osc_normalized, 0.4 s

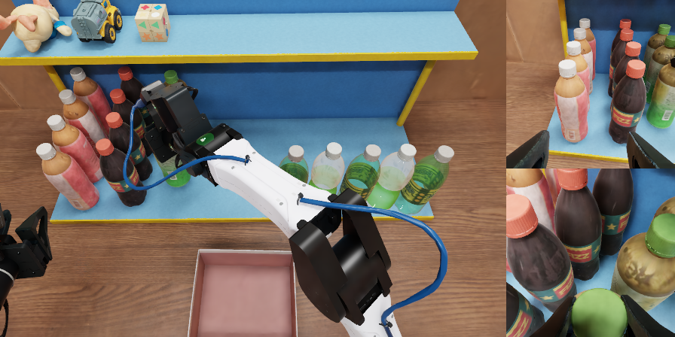R 497 171 203, 64 55 -53, 65 -76 1, 29. L 261 328 276, 96 8 -28, 8 -100 0, 50. Camera 24 -21 741, 56 0 -83, -2 -100 -1

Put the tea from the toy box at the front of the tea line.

[0.002, 0.002, 0.000, -0.006, 0.002, 0.006, 1.00, 0.000, 0.000, 0.000, 0.000, 0.000, 0.000, -0.09]
